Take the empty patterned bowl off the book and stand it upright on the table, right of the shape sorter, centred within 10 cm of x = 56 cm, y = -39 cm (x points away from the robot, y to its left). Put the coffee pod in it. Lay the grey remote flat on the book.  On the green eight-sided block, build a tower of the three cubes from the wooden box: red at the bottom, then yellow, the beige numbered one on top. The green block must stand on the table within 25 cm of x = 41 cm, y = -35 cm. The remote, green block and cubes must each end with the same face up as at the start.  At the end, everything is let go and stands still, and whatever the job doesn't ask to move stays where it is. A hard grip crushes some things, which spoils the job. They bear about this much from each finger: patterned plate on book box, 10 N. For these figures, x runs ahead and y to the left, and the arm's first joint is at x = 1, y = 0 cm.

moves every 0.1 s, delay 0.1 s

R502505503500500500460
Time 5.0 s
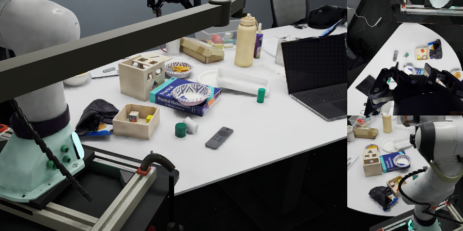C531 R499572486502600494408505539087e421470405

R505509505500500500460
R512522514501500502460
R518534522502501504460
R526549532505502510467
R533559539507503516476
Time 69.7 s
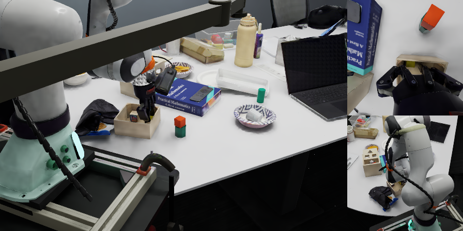C531 R477664514512598513475516404046e453502477

R499509502
R499508501501498500460
R500506501502498499460
R501503501502499499460
R501501500501499500466
R501501499500500500468
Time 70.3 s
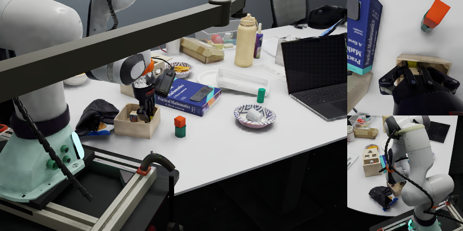C531 R477666515512598515477517404032e453503478

R501501498500500500468
R501501498500500500468
R501501498
R500501498
R500501498
R500501498
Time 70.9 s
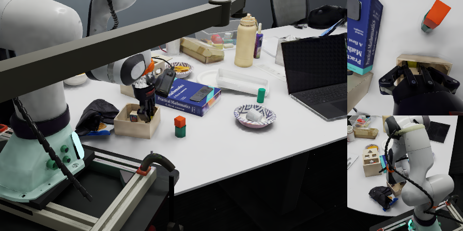C531 R477666515512598515477518404032e453503477

R496496494
R492492490
R486481487
R481471484
R480455485
R481440489
R486430494500502500490
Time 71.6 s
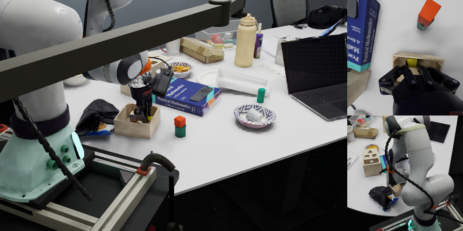C531 R474662512512598516478518404032e451498474

R489426495499504500490
R502436498498509501490
R512449500498513501490
R529467494499520501490
R544481488499526501490
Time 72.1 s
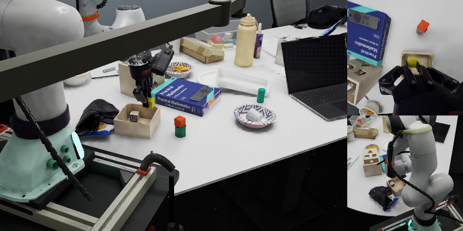C531 R478644514514598515470519406032e445486463

R553490480499530502490
R557493475499532502490
R551494473499528502490
R544495473499523502490
R529498480500516502490
